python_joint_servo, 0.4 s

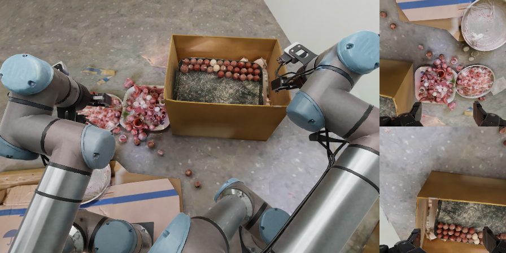R joints 44 -126 109 -95 -71 -41, 374 -322 567, 50 -4 -87, 2 100 -3, 87. L joints 71 -126 112 -102 -82 -15, 374 300 542, 45 -1 -89, 3 100 1, 75. Camera -80 14 1112, 52 -2 -85, -6 -100 -2
right.servo_j([0.764, -2.208, 1.908, -1.667, -1.239, -0.715])
right.gripper.move(0.087)
left.servo_j([1.239, -2.195, 1.961, -1.777, -1.430, -0.261])
left.gripper.move(0.075)

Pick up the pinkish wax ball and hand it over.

left.servo_j([0.938, -2.277, 2.163, -1.788, -1.365, -0.441])
left.gripper.move(0.054)
